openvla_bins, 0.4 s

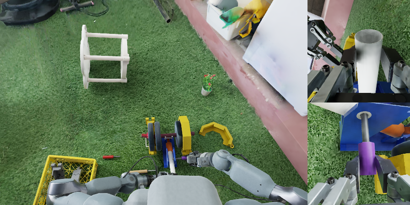R 202 352 1279, -50 19 85, -8 -98 18, 22. L 130 443 1217, 93 -2 37, -21 79 57, 28. Camera 1472, -1 -43 -90

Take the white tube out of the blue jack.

147 127 128 128 128 128 0 128 128 128 128 128 128 0
